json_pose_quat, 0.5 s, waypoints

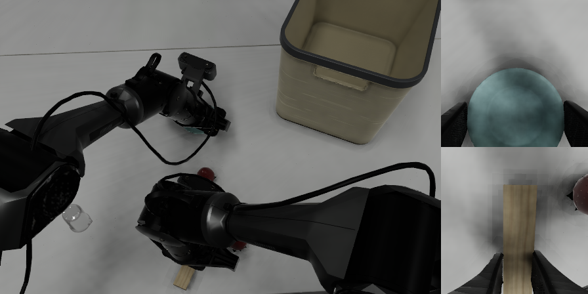R 202 42 31, 6 -8 -100, -44 -90 5, 22. L 483 29 35, 41 -23 -88, -49 -87 0, 79. Camera 12 6 689, 52 -2 -86, -4 -100 0
{"right": {"position": [0.202, 0.042, 0.031], "rotation": [0.033, 0.973, -0.223, 0.038], "gripper": 0.022}, "left": {"position": [0.483, 0.029, 0.035], "rotation": [0.063, 0.938, -0.248, 0.235], "gripper": 0.079}}

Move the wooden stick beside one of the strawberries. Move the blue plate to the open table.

{"right": {"position": [0.202, 0.047, 0.017], "rotation": [0.022, 0.974, -0.219, 0.044], "gripper": 0.011}, "left": {"position": [0.484, 0.029, 0.024], "rotation": [0.065, 0.937, -0.248, 0.238], "gripper": 0.072}}
